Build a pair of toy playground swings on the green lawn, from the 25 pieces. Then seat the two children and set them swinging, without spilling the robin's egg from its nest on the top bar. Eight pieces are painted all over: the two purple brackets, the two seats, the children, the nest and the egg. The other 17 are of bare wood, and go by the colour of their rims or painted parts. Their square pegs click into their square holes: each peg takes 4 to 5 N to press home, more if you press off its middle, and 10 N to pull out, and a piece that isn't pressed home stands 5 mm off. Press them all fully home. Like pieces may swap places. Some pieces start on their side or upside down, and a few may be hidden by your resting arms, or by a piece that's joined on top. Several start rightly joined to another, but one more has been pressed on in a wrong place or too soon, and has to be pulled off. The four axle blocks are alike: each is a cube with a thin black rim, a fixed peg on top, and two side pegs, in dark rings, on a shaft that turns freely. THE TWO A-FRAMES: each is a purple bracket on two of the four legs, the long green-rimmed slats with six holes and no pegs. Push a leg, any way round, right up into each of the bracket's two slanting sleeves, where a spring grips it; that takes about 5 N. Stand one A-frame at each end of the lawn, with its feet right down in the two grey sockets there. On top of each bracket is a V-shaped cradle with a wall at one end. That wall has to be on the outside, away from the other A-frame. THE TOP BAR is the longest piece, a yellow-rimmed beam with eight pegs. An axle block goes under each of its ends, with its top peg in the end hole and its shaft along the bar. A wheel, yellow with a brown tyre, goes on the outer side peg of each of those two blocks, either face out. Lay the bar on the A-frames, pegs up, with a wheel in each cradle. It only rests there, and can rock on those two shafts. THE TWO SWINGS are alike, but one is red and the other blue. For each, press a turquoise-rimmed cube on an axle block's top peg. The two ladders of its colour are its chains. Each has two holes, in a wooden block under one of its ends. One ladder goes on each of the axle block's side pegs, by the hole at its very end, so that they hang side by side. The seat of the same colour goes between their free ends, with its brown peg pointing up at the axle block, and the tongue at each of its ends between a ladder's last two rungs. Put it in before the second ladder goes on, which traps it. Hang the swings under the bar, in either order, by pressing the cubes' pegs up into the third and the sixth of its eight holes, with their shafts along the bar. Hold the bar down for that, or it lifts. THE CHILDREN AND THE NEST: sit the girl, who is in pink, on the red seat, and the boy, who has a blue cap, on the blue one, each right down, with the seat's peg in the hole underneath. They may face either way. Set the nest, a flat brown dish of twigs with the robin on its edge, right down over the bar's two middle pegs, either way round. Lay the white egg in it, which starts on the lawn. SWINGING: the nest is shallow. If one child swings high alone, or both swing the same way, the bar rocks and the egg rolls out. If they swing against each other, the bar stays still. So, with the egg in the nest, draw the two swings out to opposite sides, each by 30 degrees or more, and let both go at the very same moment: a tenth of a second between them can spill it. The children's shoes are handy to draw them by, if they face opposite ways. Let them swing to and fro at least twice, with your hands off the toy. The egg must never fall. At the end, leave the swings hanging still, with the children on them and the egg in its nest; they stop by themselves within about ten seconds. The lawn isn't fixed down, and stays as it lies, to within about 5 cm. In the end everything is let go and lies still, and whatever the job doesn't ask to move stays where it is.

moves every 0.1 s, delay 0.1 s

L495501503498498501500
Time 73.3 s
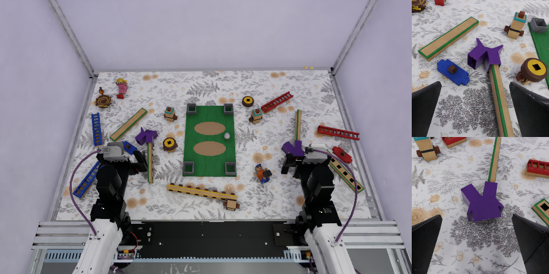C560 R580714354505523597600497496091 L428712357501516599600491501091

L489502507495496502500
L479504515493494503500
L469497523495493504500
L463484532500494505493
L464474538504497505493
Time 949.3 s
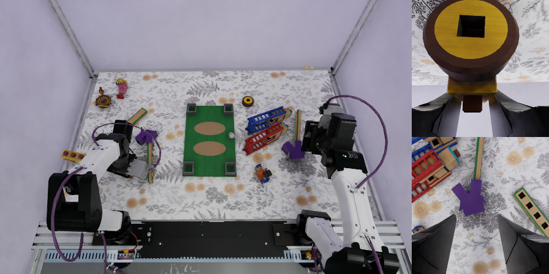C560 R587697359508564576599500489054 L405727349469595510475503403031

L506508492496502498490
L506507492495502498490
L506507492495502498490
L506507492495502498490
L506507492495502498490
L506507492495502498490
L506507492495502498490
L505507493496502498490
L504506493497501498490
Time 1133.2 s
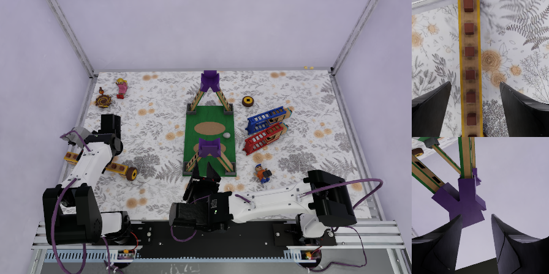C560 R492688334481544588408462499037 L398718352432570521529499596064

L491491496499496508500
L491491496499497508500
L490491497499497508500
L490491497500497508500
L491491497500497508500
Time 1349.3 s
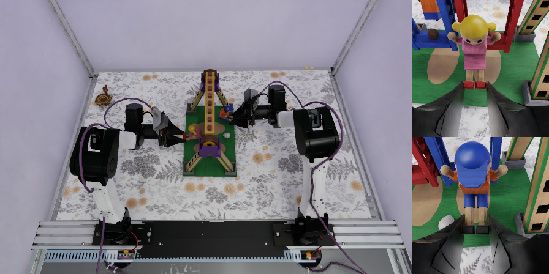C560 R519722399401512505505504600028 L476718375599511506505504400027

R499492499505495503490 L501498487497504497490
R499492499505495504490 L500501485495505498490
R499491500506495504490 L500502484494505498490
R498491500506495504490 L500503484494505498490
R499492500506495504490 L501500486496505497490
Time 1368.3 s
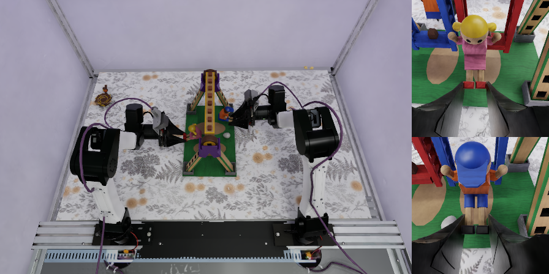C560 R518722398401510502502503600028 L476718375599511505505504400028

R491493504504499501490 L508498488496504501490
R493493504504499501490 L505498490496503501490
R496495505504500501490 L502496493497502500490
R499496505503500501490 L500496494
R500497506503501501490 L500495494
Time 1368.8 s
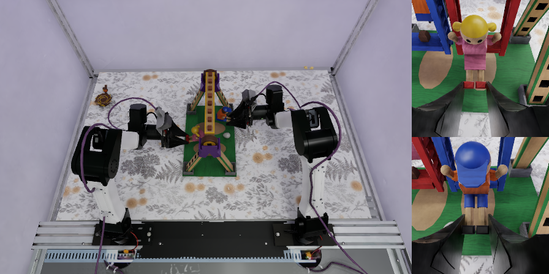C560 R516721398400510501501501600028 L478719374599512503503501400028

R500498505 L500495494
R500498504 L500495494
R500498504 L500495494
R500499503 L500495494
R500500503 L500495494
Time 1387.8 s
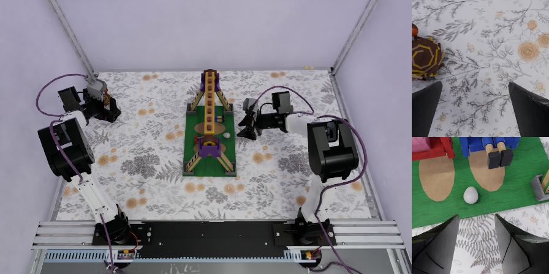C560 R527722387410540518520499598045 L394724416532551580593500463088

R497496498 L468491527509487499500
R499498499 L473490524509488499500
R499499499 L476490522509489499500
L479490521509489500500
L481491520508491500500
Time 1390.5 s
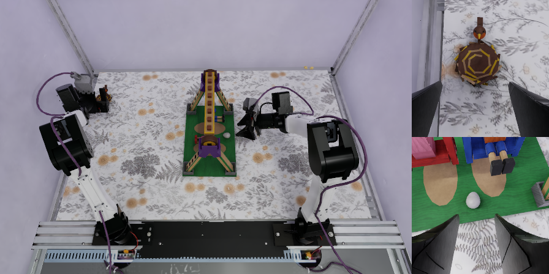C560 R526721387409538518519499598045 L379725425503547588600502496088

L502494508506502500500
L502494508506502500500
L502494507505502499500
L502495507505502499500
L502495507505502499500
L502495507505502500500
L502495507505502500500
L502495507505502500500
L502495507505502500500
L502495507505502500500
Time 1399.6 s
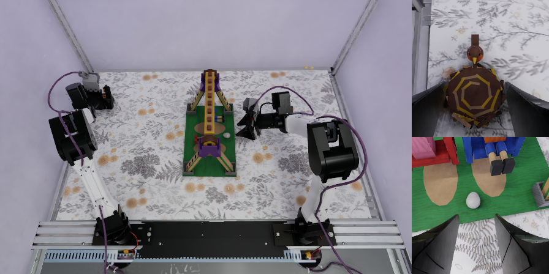C560 R526721387409538518519499598045 L381734437507543590600501492077

L498498498500500500460
L498497498500500500460
L498498498
L498498498
L498498498
L498498498
L498497498
L498498498
L498498498
L498498498
L498498498
L498497498
L498498498
L498498498
L498498498
L498498498
L498498498
L498498498
L499498498
L498498498
L499498498
L498498498
L498498498
L498498498
L498498498
L498498498
L498498498
L498498498
L498498499
L499499499
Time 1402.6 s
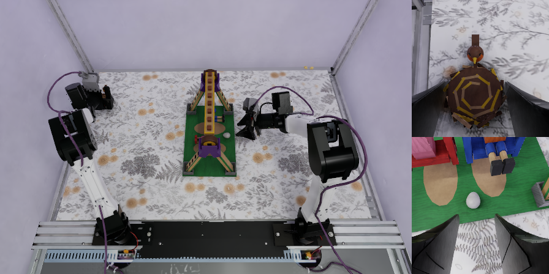C560 R526721387409538518519499598045 L380734437507543590600501492077

hold
L501498501
hold
L503491501
L505483502501501500490
L506469501
L507455502
L519437500504500501490
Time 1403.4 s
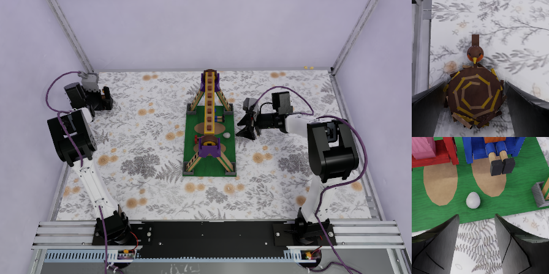C560 R526721387409538518519499598045 L381733434507549587600500492077

L530421500507500502490
L528427505510500502490
L541431501510501501490
L550443496507501499490
L559451487504500497490
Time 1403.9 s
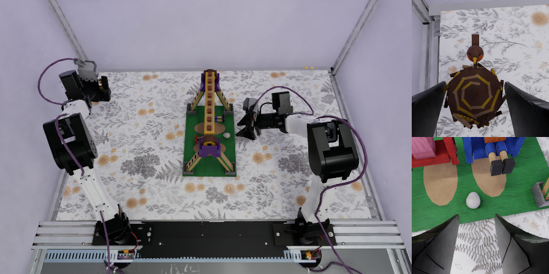C560 R526721387409538518519499598045 L388713430504547588600504493077

L564444486505500497490
L565438486507499498490
L564438486508498498490
L562443485507497497490
L562450483506497496490
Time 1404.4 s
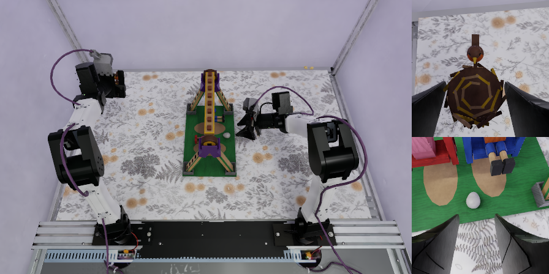C560 R526721387409538518519499598045 L411695422505547588600505492077

L556457485505497496490
L550463486504496495490
L545466489504496495490
L531473495505496495490
L532468496507497495490
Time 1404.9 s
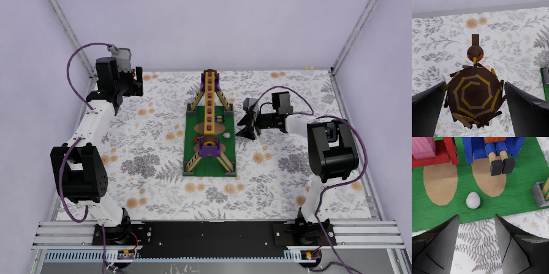C560 R526721387409538518519499598045 L429687414504550586600505492077

L535460496509497495490
L543453494510497495490
L538454499511498495490
L539451499512498495490
L537452498511497494490
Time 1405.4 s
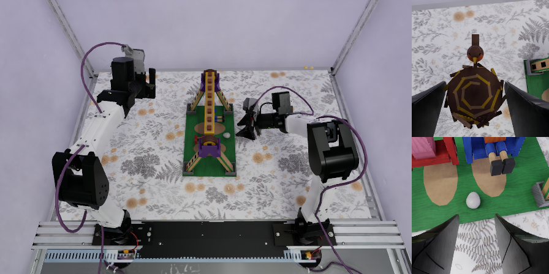C560 R526721387409538518519499598045 L440683409504552586599506492077

L542451495511497494490
L537453498511498493490
L539453497511498493490
L538454495511496493490
L543453493511496493490
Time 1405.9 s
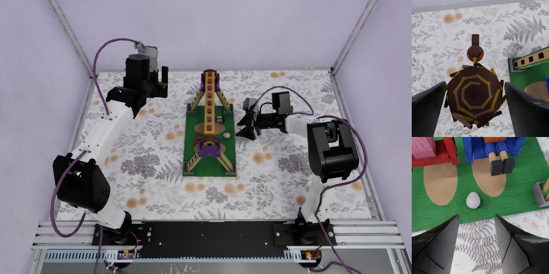C560 R526721387409538518519499598045 L450676405502552586599508493077

L538458496511497493490
L539459495510497492490
L538460494509496492490
L544458492509496492490
L540465496509497492490
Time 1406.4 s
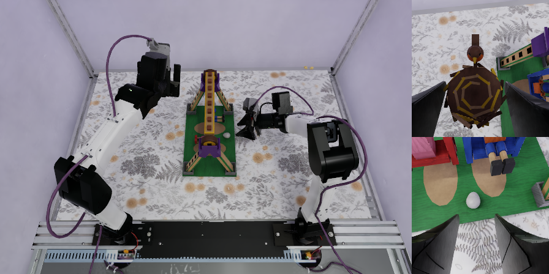C560 R526721387409538518519499598045 L463667399502549587599508494077

L541473496507497492490
L540479496505496492490
L546475494506495492490
L541476496507496492490
L542476494507496492490
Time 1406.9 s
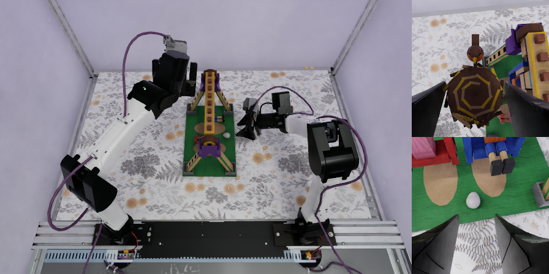C560 R526721387409538518519499598045 L477662394502548588599508493077

L541479493506495492490
L547478492506495492490
L553483489506496492490
L550489488505496492490
L541493491505495492490
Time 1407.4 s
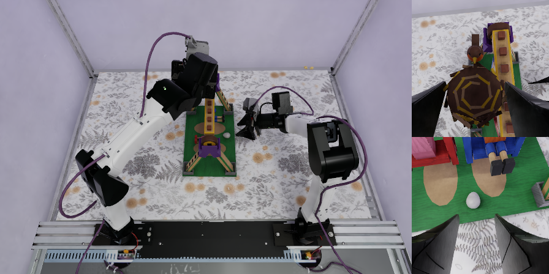C560 R526721387409538518519499598045 L491660389502548588599509493077

L531493495505495491490
L523497499506495491490
L518498502506495490490
L517500503506496490490
L518503504506497490490
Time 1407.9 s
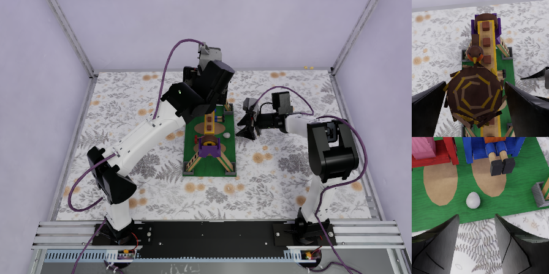C560 R526721387409538518519499598045 L495663386498549587599511496077

L519499504507498490490
L519494504508498489490
L519491504509498488490
L518492503509498488490
L517493502508499489490
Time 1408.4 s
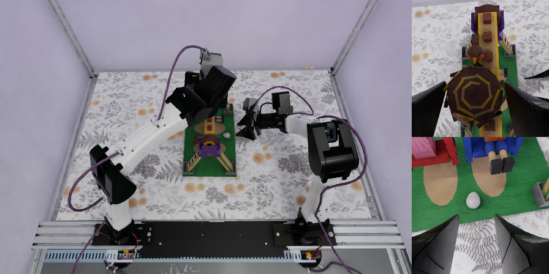C560 R526721387409538518519499598045 L495667387497548587599511497077

L517493502507499489490
L517493502506499490490
L517493502505499491490
L516493502505499491490
L517493502505500491490
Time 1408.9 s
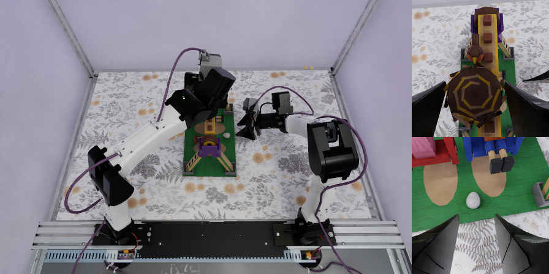C560 R526721387409538518519499598045 L496667387497547588600509498077

L516493502505500491490
L517493502505500491490
L517493501505500491490
L517493501505500491490
L517493501505500491490
L516493501505500491490
L516493501505500491490
L516493501505500491490
L516492501504500491490
L517493501504500491490
L517493501504500491490
L517493500504500491490
L517493500504500491490
L517493500504500492490
L517493500504500492490
L516492501504500492490
L516492501504500492490
L516492501504500492490
L517492501504500492490
L516492501504500492490
L515492501504500492490
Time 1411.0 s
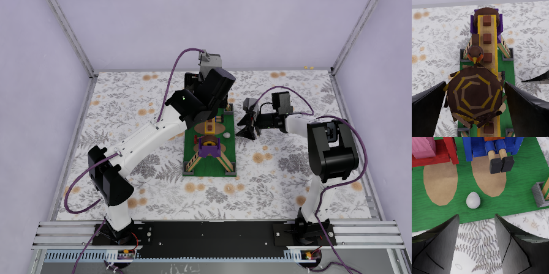C560 R526721387409538518519499598045 L496667387497547588600509498077

L514492502504500492490
L514493502504500492490
L514493502504500493490
L514493502504500493490
L514493502504500493490
L514492502504500493490
L514493502504500493490
L513493502504500493490
L511493504504500494490
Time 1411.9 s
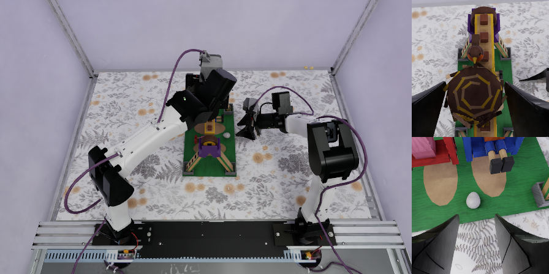C560 R526721387409538518519499598045 L497667386498547588600507498077

L510493504504499494490
L510493504504499494490
L510493503504500494490
L510493504504500495490
L510493504504500495490
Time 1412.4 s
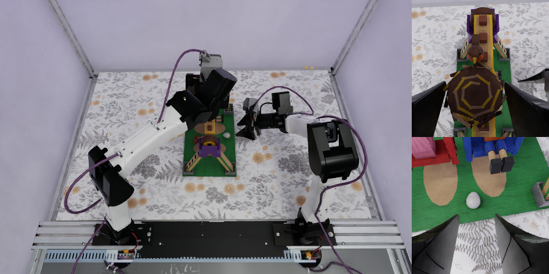C560 R526721387409538518519499598045 L497667387499546589600506498077

L509494503504500495490
L509494503504500495490
L509494503503500495490
L509495503503500495490
L509495502503500495490
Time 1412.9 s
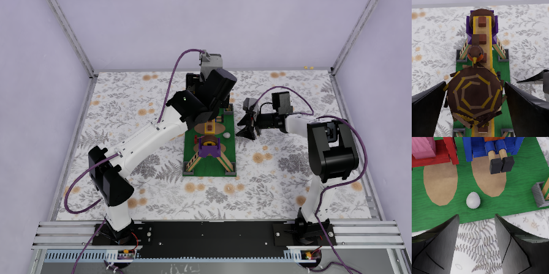C560 R526721387409538518519499598045 L497667387499546589600506498077

L509495502503500495490
L509495502503500496490
L509495503503500496490
L508495503503500495490
L509495503503500495490
L509495503503500496490
L509495503503500496490
L508495503503500496490
L508495502503500495490
L509495502503500495490
L509495503503500496490
L509495503503500495490
L509495502503500496490
L508495503503500495490
L508495503503500496490
L508495503503500496490
L509495502503500495490
L509495502503500495490
L508495503503500496490
L508495503503500496490
L506497502502500497490
L504499502501500498490
L503499502
L504499502
L505499501
L506499501
L506499501
L507499502
L507499502
L508498502502500498490
L509498503502500497490
L509498503502500497490
L509498504503500497490
L509498504503500497490
L509498505503499497490
L509498505503499497490
L509498505503499497490
L508497505503499497490
L508496505503499496490
L508496504503499496490
L508496504503499496490
L508496504503499496490
L508496504503499496490
L508496504503499496490
L507496504503499497490
L506495504503500497490
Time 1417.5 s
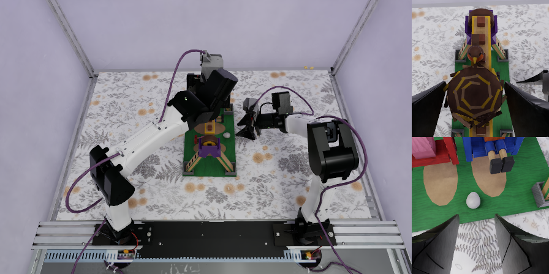C560 R526721387409538518519499598045 L498668387499545589600505499077

L504496502
L503495502
L502497501
L501497501
L501497501
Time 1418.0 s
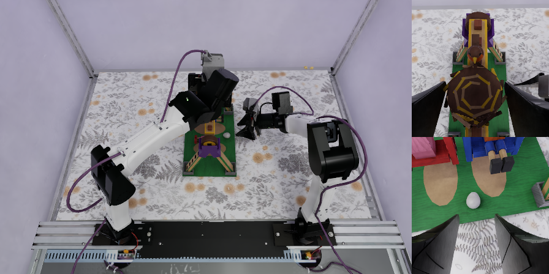C560 R526721387409538518519499598045 L499667388499544590600503499077

L501498500
L501498500
L501498500
L501498500
L501498500
L501498500
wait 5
L502500500
hold
L501501500
L500503500
L500504501
L500505500
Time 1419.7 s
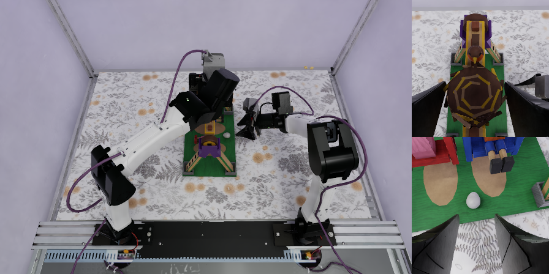C560 R526721387409538518519499598045 L500666388500543590600502498077

L499507500
L498509500
L498510500
L498509499
L498507499
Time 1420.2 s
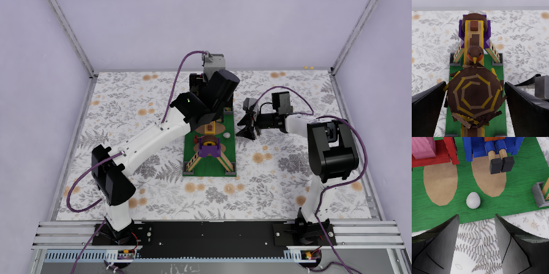C560 R526721387409538518519499598045 L501668388500543590600502498077

L498507499
L497507499
L498506498
L498506498
L498505498
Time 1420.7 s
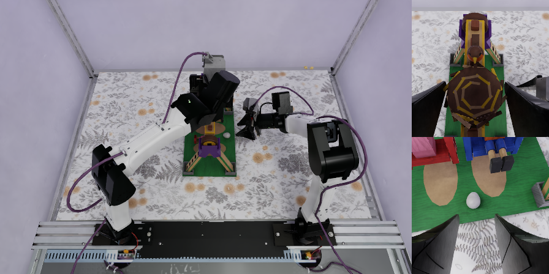C560 R526721387409538518519499598045 L501668389500543590600502499077

L498505497
L498505497
L498505498
L498505498
L498505498
L498505497
L498505498
L498505497
L498505497
L498505497
L498505497
L498505497
L498504497
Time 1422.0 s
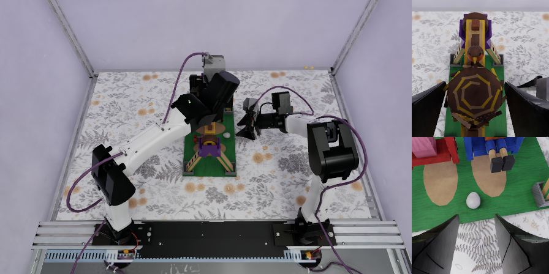C560 R526721387409538518519499598045 L500669389499542591600503500077

L499503498
L499502498
hold
L500498499
L500497499
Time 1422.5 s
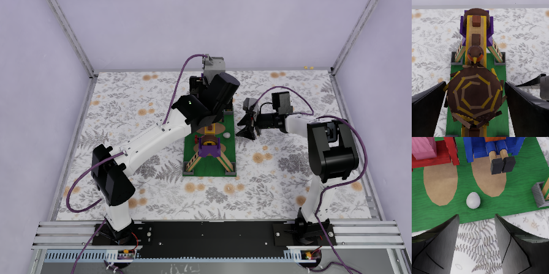C560 R526721387409538518519499598045 L500670388499543590600504499077

L500497499
L500497499
L500497499
L500497499
L500498498
L500499499
L500499499
L499500499
L499501499
L500502499
L500502499
L501502499
